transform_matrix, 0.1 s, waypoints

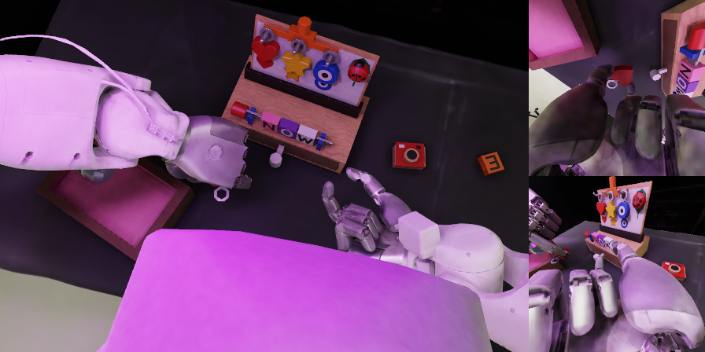R 380 -49 127, 74 67 8, 51 -64 58, 28, tips -48 -77 198, -45 -112 197, -26 -77 97, -6 -78 92, 12 -86 82. L 363 135 92, 18 4 -98, 22 -98 0, 41, tips -49 72 196, -49 126 197, -27 81 95, -5 83 90, 13 89 80. Camera 174 24 794, 27 6 -96, 21 -98 0
right matrix: -0.437 0.509 0.742 0.380 0.388 -0.638 0.666 -0.049 0.812 0.578 0.081 0.127; gripper: 0.028; thumb: -0.048 -0.077 0.198; index: -0.045 -0.112 0.197; middle: -0.026 -0.077 0.097; ring: -0.006 -0.078 0.092; little: 0.012 -0.086 0.082
left matrix: 0.960 0.217 0.177 0.363 0.213 -0.976 0.040 0.135 0.182 -0.001 -0.983 0.092; gripper: 0.041; thumb: -0.049 0.072 0.196; index: -0.049 0.126 0.197; middle: -0.027 0.081 0.095; ring: -0.005 0.083 0.090; little: 0.013 0.089 0.080

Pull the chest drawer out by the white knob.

right matrix: -0.410 0.519 0.750 0.381 0.377 -0.652 0.658 -0.045 0.830 0.553 0.071 0.120; gripper: 0.030; index: -0.045 -0.111 0.197
left matrix: 0.959 0.219 0.178 0.363 0.216 -0.976 0.039 0.136 0.182 0.001 -0.983 0.093; gripper: 0.000; middle: -0.027 0.081 0.094
